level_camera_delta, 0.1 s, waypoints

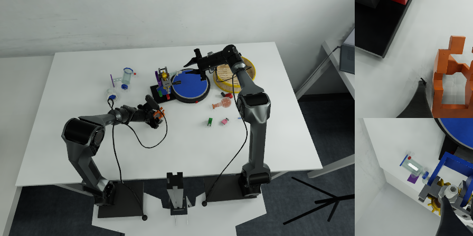R 37 757 656, -80 58 15, 23 53 -81, 25. L -116 898 474, 47 81 36, 61 0 -79, 56. Camera 924, -1 89 46, 100 1 0

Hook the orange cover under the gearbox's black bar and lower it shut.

R500500500501500499501 L502496504502501498501
